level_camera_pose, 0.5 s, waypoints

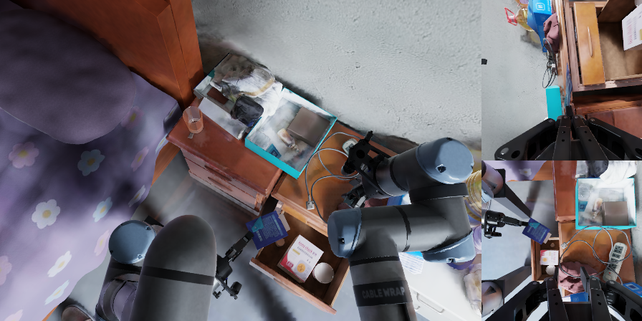R 276 769 222, -17 98 12, 57 0 82, 40. L 28 1055 150, 68 11 72, -12 99 -4, 1. Camera 1072, 0 93 37, 100 0 0
R569692306483598512557500582040 L507764287568511572488599496001

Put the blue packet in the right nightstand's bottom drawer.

L512771271587524543471596504000
